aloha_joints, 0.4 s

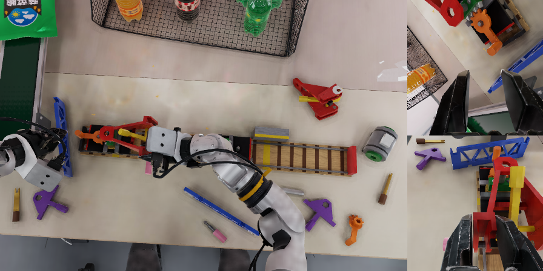R joints -57 -20 42 11 26 33 46, 304 105 93, 4 86 -51, 100 -6 -1, 20. L joints -74 94 -78 26 9 -56 -30, 316 275 135, 47 -34 -81, -53 63 -57, 29. Camera 139 -29 850, 26 1 -97, 3 -100 0
[-1.296, 1.643, -1.359, 0.446, 0.161, -0.977, -0.527, 0.35, -0.990, -0.345, 0.727, 0.195, 0.455, 0.573, 0.802, 0.24]

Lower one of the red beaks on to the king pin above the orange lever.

[-1.296, 1.644, -1.359, 0.446, 0.161, -0.977, -0.527, 0.35, -0.976, -0.343, 0.726, 0.193, 0.455, 0.576, 0.793, 0.00]
